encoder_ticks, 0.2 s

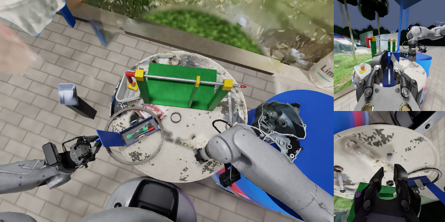R joints -11 -44 5 -113 173 -24 -83, 314 -118 65, -10 13 -99, -68 71 17, 27. L joints 70 -15 -6 -105 45 9 88, 250 233 182, 61 -62 49, -71 -70 0, 6. Camera 233 -4 805, 27 8 -96, 28 -96 0
1920,1550,2109,759,4020,1776,1104,27,2844,1880,1979,854,2558,2149,3047,6

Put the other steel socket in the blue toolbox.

1896,1546,2122,768,4009,1760,1098,26,2844,1880,1979,854,2558,2149,3047,0
